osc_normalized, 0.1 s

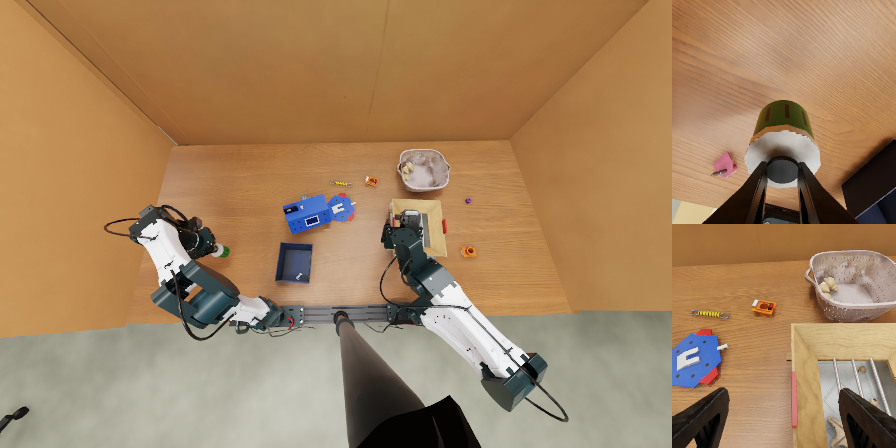R 275 -171 202, 85 -5 -52, -7 -100 -1, 69. L 219 446 134, 4 -13 -99, 51 -85 13, 19. Camera 19 35 896, 35 -1 -94, -2 -100 0

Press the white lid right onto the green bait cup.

[0.010, 0.017, 0.007, 0.041, 0.055, 0.000, -0.51, 0.011, -0.050, 0.053, -0.019, -0.029, 0.002, 1.00]
